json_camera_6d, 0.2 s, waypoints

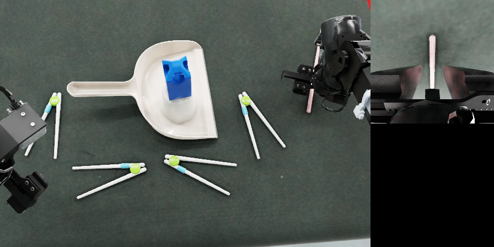R 282 -72 762, 7 9 99, -97 -24 9, 35. L -268 57 566, 12 2 99, -71 -70 9, 84. Camera 707, 0 -33 -94
{"right": {"position": [0.282, -0.072, 0.762], "rotation": [-0.248, 0.966, -0.067, -0.966, -0.242, 0.086], "gripper": 0.035}, "left": {"position": [-0.268, 0.057, 0.566], "rotation": [-0.698, 0.713, 0.068, -0.707, -0.701, 0.094], "gripper": 0.084}}

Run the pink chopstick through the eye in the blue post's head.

{"right": {"position": [0.281, -0.072, 0.761], "rotation": [-0.248, 0.966, -0.075, -0.966, -0.241, 0.088], "gripper": 0.000}, "left": {"position": [-0.267, 0.058, 0.566], "rotation": [-0.697, 0.714, 0.069, -0.708, -0.700, 0.096], "gripper": 0.085}}
